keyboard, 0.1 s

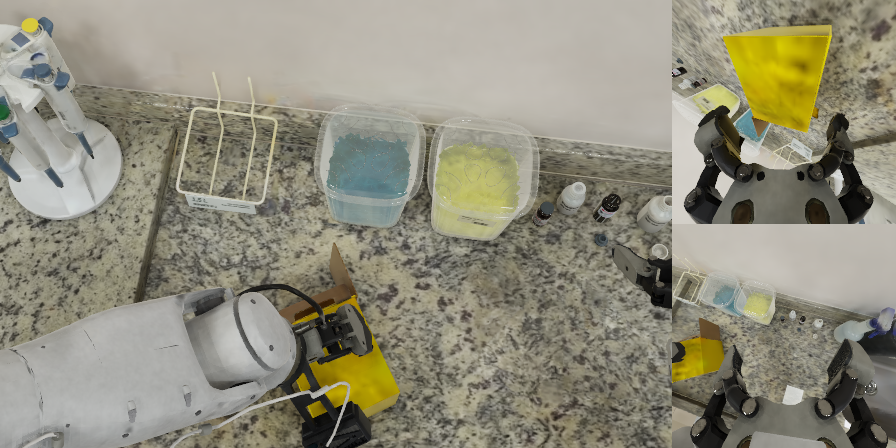R 341 736 271, -13 58 80, 99 0 16, 120. L -22 923 193, 32 93 17, -86 36 -36, 120. Camera 1059, 0 93 36, 100 0 0

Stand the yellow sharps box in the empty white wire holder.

L> a10 r2 w3 i3 l6
